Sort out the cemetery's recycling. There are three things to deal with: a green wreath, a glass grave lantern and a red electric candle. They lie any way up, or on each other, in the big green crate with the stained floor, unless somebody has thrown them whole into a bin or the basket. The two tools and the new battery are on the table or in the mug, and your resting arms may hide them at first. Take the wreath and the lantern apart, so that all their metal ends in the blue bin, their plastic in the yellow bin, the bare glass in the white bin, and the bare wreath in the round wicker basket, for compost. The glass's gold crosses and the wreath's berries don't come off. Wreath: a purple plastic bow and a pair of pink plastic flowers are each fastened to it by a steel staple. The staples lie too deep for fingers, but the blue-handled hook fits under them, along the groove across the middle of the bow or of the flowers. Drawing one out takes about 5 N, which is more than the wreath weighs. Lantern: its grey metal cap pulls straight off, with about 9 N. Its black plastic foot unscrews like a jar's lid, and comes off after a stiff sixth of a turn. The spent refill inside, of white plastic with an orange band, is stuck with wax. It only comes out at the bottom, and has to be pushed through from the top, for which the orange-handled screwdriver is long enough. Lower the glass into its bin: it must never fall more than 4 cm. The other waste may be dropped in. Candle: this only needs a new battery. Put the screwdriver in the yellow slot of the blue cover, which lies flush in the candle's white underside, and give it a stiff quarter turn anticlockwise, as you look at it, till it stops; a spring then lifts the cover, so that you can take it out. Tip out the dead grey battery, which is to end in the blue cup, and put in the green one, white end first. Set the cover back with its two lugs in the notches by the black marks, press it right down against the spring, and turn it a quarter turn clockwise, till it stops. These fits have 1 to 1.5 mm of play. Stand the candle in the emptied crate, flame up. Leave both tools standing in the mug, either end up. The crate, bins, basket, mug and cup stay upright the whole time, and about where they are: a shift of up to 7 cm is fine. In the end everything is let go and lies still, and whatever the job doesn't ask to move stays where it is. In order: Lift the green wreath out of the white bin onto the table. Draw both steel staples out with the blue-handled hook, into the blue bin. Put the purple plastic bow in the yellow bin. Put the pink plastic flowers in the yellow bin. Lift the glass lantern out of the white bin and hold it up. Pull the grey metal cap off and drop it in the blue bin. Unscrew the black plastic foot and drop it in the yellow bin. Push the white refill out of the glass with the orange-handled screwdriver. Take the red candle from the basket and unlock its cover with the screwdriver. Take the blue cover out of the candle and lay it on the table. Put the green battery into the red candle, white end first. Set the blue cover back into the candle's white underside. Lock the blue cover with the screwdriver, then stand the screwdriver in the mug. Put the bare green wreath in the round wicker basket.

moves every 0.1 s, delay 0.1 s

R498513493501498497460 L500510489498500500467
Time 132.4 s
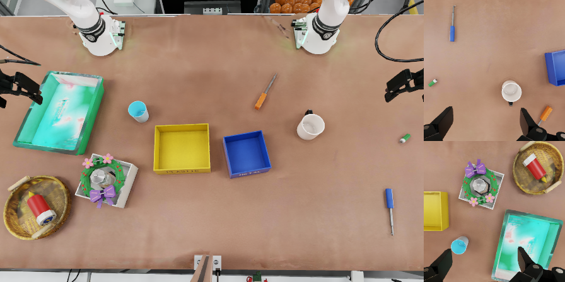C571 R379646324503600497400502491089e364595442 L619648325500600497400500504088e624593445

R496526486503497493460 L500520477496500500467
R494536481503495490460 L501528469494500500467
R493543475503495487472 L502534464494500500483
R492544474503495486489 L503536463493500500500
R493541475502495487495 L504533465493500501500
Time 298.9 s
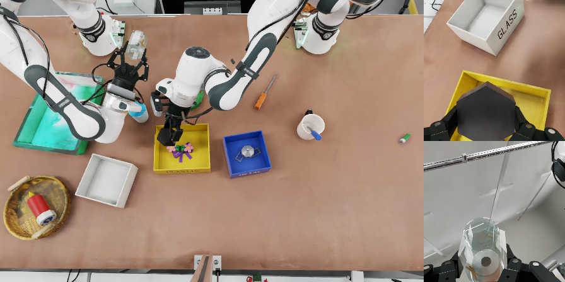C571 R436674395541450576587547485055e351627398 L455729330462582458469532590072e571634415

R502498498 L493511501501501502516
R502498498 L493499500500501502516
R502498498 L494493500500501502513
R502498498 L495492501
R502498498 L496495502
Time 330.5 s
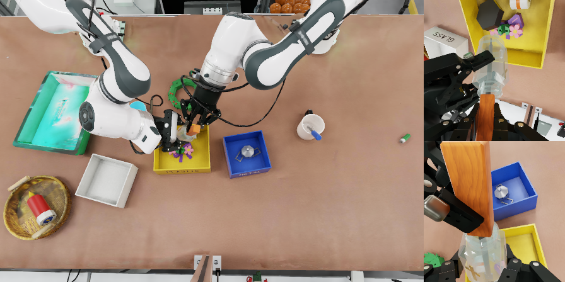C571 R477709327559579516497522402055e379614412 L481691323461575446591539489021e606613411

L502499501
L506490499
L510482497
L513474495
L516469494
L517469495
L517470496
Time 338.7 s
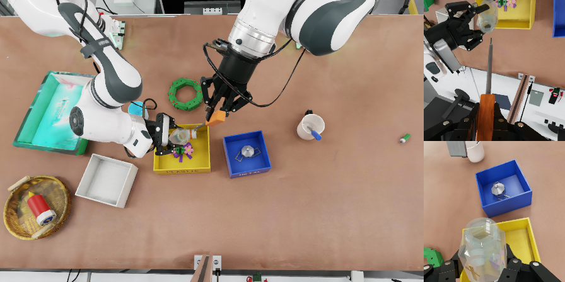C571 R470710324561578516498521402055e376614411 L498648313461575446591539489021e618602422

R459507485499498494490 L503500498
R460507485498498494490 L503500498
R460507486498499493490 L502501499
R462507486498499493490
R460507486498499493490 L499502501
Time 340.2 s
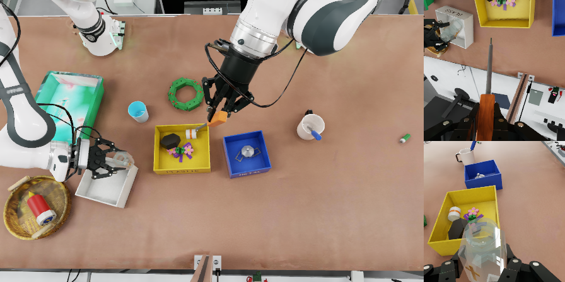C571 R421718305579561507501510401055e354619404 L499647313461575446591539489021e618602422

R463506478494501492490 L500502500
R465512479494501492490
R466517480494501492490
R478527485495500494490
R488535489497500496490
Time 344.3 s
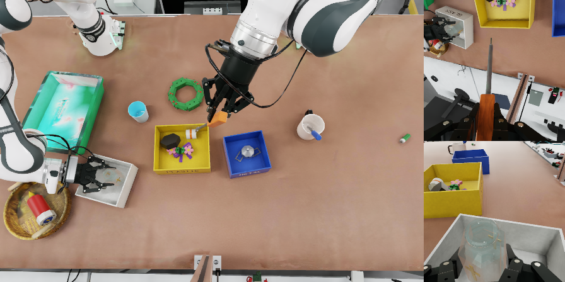C571 R404744296586552501500500400065e344638393 L499648313461575446591539489021e618602422

R499501502
R499501503
R499501503
R499501503
R499501503
R499501503
R499501503
R498490503
R496478503
R494460503
R491443503
R484440502502502501500
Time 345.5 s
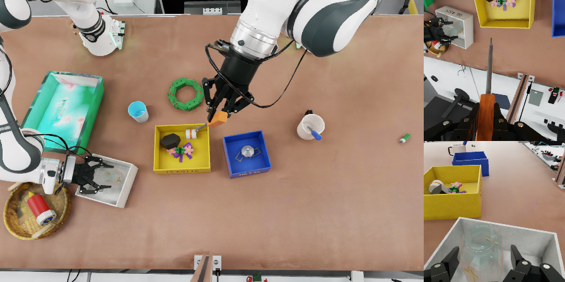C571 R404740295586551500501499400072e344637394 L499648313461575446591539489021e618602422

R479443501503505502500
R469463498504509505500
R462482495506512506500
R464495495506512506500
R461502492506513506500
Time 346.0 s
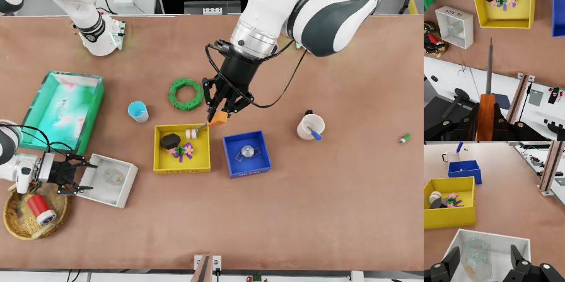C571 R394724291584554494494499400072e343628399 L499648313461575446591539489021e618602422

R460503489505514506500
R461501489505515506500
R458498488505515506500
R457496488505516506500
R458495488504515506500
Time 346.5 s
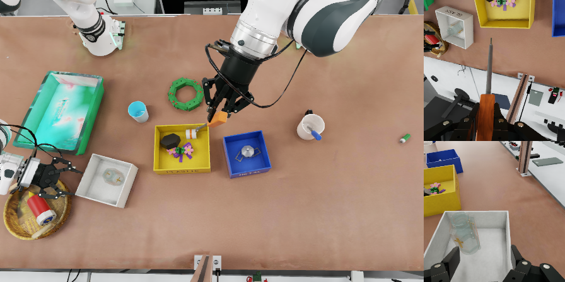C571 R379727285578560484478502402072e341628400 L499648313461575446591539489021e618602422

R457495488504515506500
R456495489504516506500
R458495490504515505500
R457495490504515505500
R456496491504516505500
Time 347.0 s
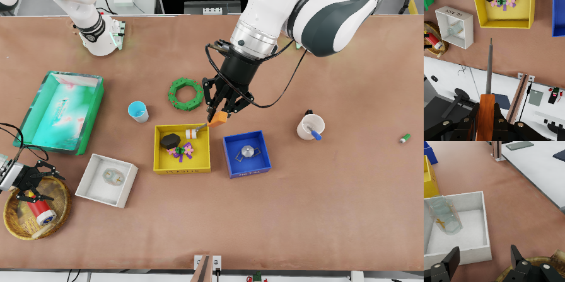C571 R362728280570567473462503408072e340627401 L499648313461575446591539489021e618602422

R457496491503515505500
R456497491503515504500
R455499492503515504500
R458500492503515504500
R457504492502515504500
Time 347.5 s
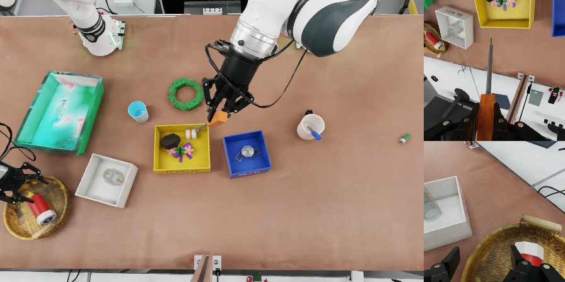C571 R345729277560572464447502415072e338626402 L499648313461575446591539489021e618602422

R458508492502515503500
R461511493502514503500
R466516493502513502500
R472518492502511502500
R478517491502509501500
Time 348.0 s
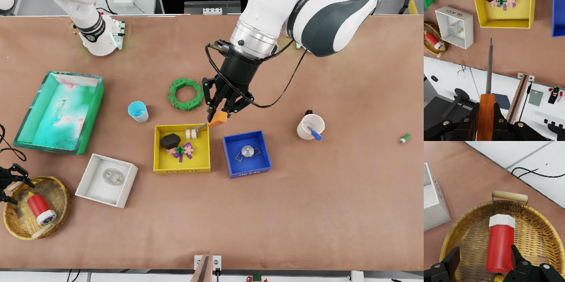C571 R330733276550575457434500425072e337627402 L499648313461575446591539489021e618602422

R484513490501508501500
R491511487500506500500
R497509486500505500500
R501507486500503499500
R503507485500503499500
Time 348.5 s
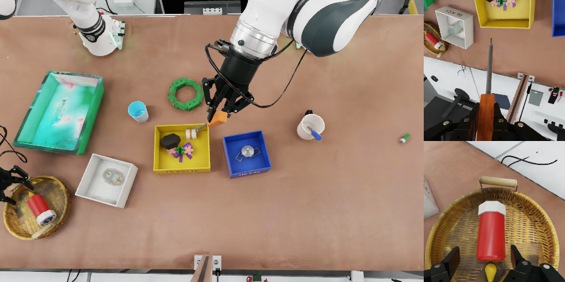C571 R325739275546577455430500428072e336630400 L499648313461575446591539489021e618602422

R504506485500503500500
R505507485500503500500
R505506485500503500500
R504504487
R502501488500503499500
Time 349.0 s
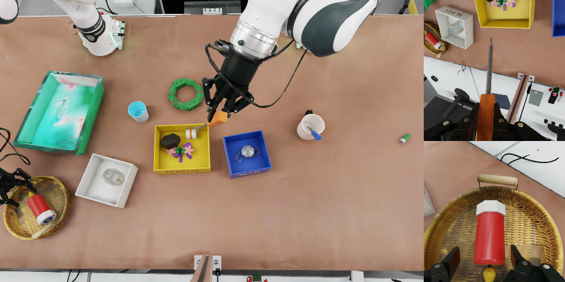C571 R326741274546577455430500428072e336632399 L499648313461575446591539489021e618602422

R501500490500503499500
R500498490
R500498491
R501498491
R501499491
R501499491
R501499491
R501499491
R501499491
R501499492
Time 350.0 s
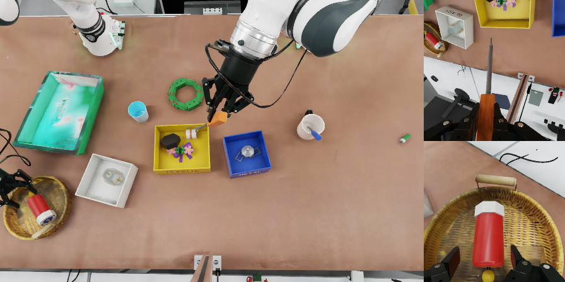C571 R326742273546577455429500429072e336633398 L499648313461575446591539489021e618602422

R501500494
R501500497
hold
hold
hold
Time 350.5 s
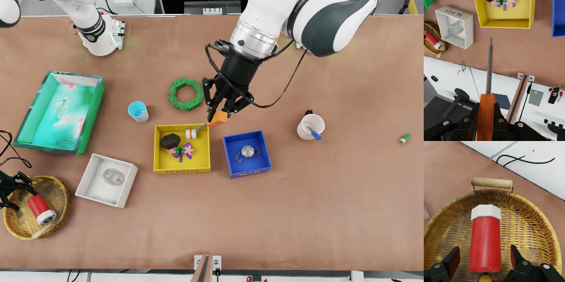C571 R327742271545576454428500430072e336634397 L499648313461575446591539489021e618602422

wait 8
R501501500
R503504499
R503505499
R504508498
R504510498501501501500
R504510497
R505511496
R506511496
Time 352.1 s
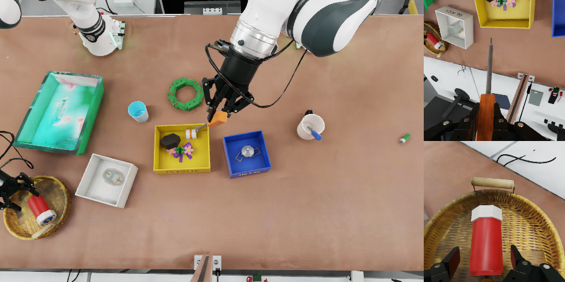C571 R328743270545577454428500431072e337635397 L499648313461575446591539489021e618602422

R505510495
R504510494
R503511493
R503510493
R503510492
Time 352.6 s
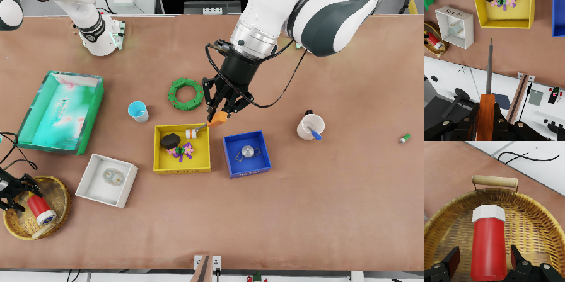C571 R330746270544577454428500431072e337636396 L499648313461575446591539489021e618602422

R504511492
R503510492
R504510491
R504510491
R503509491
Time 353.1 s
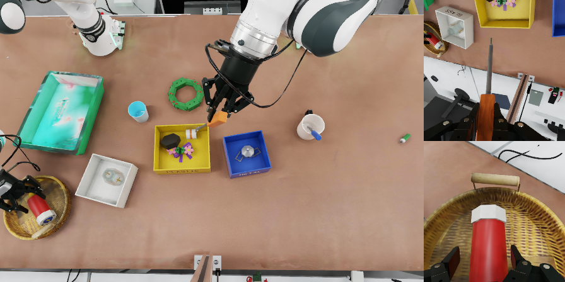C571 R331748268545577454428501431072e338638395 L499648313461575446591539489021e618602422

R503510491
R504511491
R503510492
R504510492
R504510491
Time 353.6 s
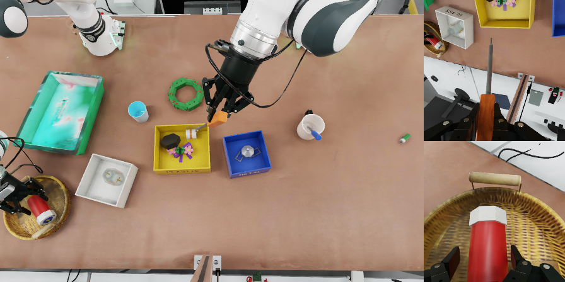C571 R333751267545577454428501431072e338641393 L499648313461575446591539489021e618602422

R504510492
R502508493
R501506494
R500504495
R500503496
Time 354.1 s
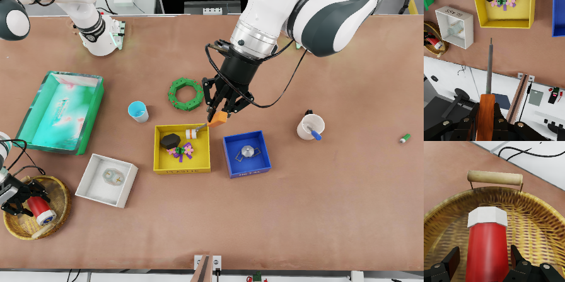C571 R334753266545577454428501431072e338643392 L499648313461575446591539489021e618602422

R500503496
R500504497
R500504497
R500504497
R500504497
R500504497
R500504497
R500503497
R500502498
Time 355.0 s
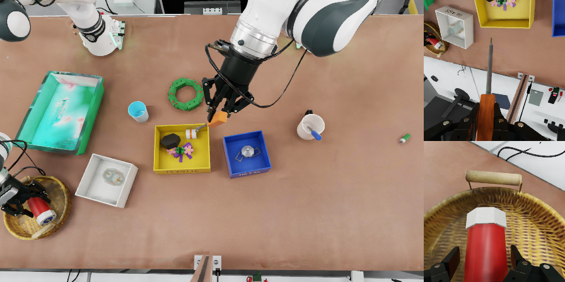C571 R334753265545577454428501431072e338644392 L499648313461575446591539489021e618602422

hold
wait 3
L499503502e499499501
L497510508502498499490e495498504
L494521516503495498490e489496509
L494534525505491496490e483493516
